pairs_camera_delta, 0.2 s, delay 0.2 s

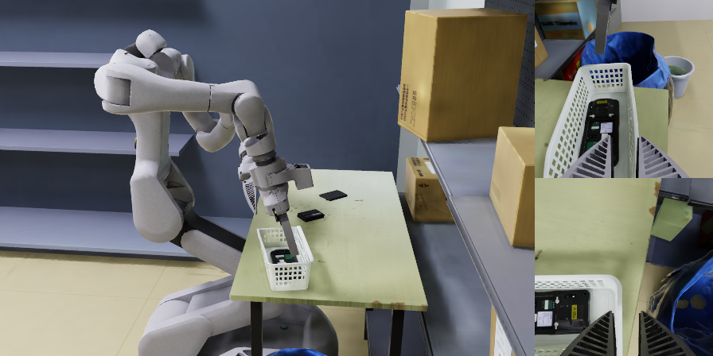R 64 174 1504, 28 90 33, 10 32 -94, 25. L -18 89 1733, 13 83 -55, -99 10 -8, 25. Camera 813, 0 -94 -34

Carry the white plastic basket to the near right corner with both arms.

R: position x=+1 y=-17 z=+0 rotation rx=+1.1 ry=+0.2 rz=-0.1 grip=+1 | L: position x=+0 y=-11 z=+4 rotation rx=+0.0 ry=+0.2 rz=+0.1 grip=+1
